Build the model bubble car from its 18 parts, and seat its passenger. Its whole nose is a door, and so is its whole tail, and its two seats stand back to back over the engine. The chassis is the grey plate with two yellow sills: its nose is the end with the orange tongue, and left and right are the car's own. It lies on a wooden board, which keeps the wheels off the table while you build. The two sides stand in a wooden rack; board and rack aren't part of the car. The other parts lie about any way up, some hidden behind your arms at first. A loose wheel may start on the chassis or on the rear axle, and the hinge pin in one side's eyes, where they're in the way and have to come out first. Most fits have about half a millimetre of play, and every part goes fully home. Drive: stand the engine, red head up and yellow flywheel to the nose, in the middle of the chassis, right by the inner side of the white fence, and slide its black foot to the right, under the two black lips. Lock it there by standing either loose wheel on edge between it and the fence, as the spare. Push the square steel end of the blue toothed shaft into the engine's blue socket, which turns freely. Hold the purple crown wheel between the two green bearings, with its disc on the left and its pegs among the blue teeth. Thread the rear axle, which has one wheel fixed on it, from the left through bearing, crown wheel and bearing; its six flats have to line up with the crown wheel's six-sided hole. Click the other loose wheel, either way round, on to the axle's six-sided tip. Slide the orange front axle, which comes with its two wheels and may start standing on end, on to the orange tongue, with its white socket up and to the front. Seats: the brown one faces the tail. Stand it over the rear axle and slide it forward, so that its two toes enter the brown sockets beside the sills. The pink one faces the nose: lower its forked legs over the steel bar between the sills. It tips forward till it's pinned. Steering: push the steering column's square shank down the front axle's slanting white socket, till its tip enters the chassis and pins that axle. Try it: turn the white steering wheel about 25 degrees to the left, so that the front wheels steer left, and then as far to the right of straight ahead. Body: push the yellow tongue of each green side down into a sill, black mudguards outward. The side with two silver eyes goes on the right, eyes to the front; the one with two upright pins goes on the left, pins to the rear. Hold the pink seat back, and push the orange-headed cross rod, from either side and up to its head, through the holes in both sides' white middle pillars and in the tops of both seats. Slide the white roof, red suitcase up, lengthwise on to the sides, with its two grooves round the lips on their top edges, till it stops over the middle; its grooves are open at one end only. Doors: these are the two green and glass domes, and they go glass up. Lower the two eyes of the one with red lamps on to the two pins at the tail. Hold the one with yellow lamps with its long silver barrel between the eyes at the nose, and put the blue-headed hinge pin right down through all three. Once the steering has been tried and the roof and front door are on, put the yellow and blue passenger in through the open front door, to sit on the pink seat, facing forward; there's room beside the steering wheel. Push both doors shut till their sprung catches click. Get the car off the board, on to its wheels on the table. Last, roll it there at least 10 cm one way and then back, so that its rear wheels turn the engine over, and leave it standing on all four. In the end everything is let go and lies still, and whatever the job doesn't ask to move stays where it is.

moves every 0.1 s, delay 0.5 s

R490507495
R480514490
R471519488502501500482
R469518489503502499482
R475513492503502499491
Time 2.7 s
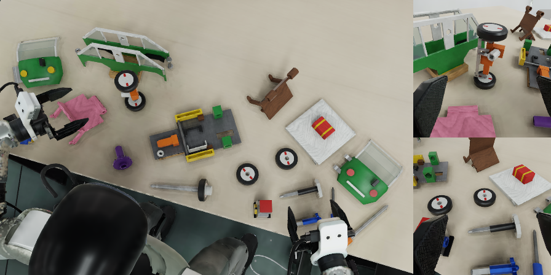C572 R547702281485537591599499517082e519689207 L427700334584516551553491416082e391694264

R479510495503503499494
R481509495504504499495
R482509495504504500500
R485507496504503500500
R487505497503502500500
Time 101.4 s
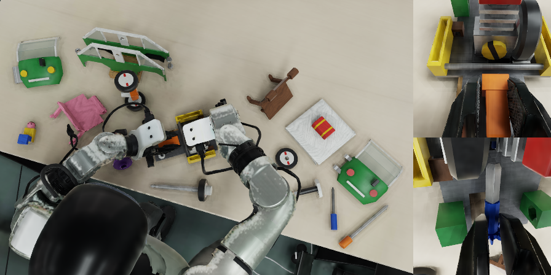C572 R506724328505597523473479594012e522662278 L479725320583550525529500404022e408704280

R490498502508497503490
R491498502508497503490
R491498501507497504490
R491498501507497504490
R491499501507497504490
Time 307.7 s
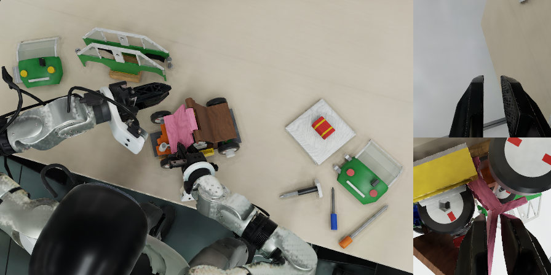C572 R481714317464551578408467480013e534683252 L479663325587532539470595488016e395655294

R500498501
hold
hold
hold
hold
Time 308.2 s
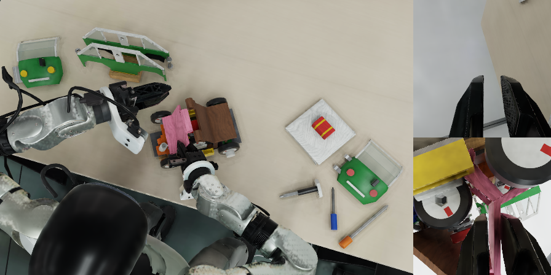C572 R481712318464550579408466479012e534683252 L479663325587532539470595488016e395655294

R504495491
R508490483
R511487480499502502500
R510486482498504505500
R514488489496510509500
R518490494494514512500
R522493499493516514500
R525495501493517514500
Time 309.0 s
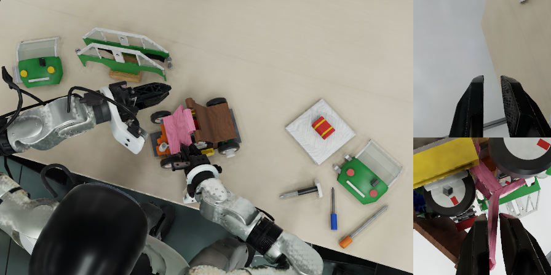C572 R484710315465550579408467480012e536680249 L479663325587532539470595488016e395655294

R526498501493518515500
R526499501493518515500
R527500502493518515504
R528501502494518514500
R531504501494518514508
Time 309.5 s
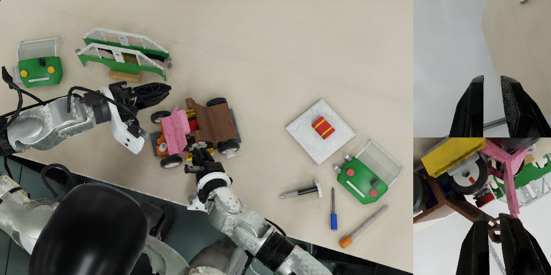C572 R492705311472551581412453498012e539676242 L479663325587532539470595488016e395655294

R532505501494518514506
R532506500494518514508e499500489
R531506499494518514506e499501490
R531505499495519514509
R532504499495518514506
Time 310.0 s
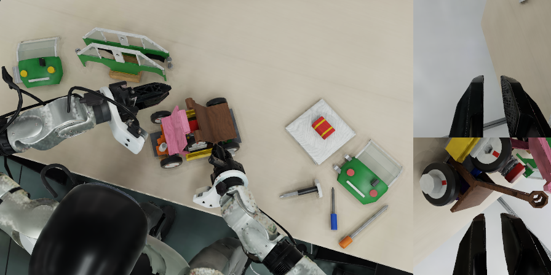C572 R503704312482554582427436526016e539673237 L479663325587532539470595488016e395655294

R533507496495519514509
R533508495494519514507
R531509494495518514509
R531508493495518514506
R531509491495518514508
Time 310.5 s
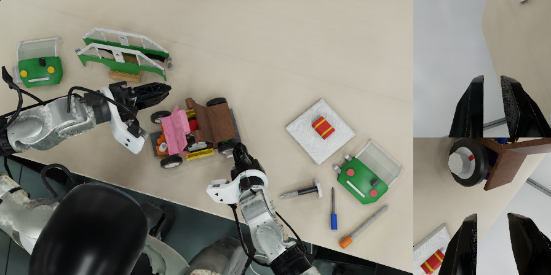C572 R516706312492558581453426548029e539672233 L479663325587532539470595488016e395655294

R531508491496519514506
R530509490496519514508
R530508489496519514506
R529508488497518515507
R528507487497518515505
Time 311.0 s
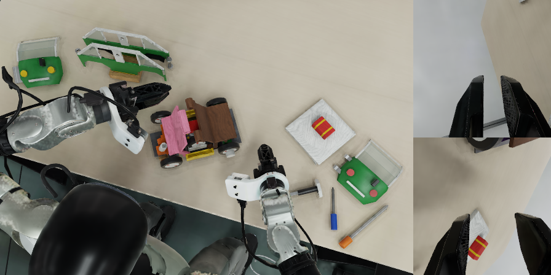C572 R528710309500564577484424563043e539670230 L479663325587532539470595488016e395655294

R526506486497518515505
R525505486498517514500
R524506484498517515500
R523505484498517515500
R522504484499518515500
